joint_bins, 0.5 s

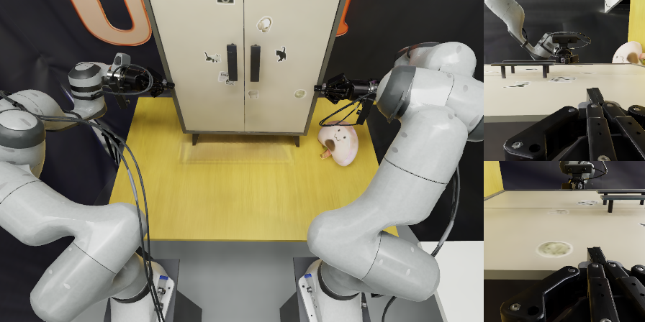R joints -27 41 0 -98 74 79 -49, 610 -295 407, 14 99 -3, 1 3 100, 0. L joints -123 -74 120 -78 -22 91 25, 633 228 411, -20 -98 -4, 1 4 -100, 0. Camera -153 -26 1139, 53 0 -85, -1 -100 -1

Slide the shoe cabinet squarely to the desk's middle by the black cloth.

128 136 128 142 125 124 133 0 132 131 127 118 125 136 129 0
